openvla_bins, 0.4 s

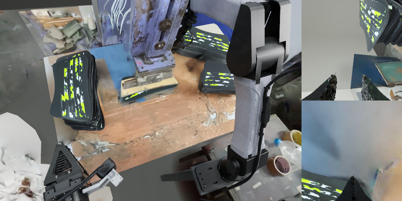R 32 -161 677, -43 51 74, 80 -16 58, 0. L -189 111 390, -39 -82 43, -10 50 86, 29. Camera 574, 14 -41 -90

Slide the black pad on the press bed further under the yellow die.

124 130 137 128 128 128 0 128 128 128 128 128 128 81
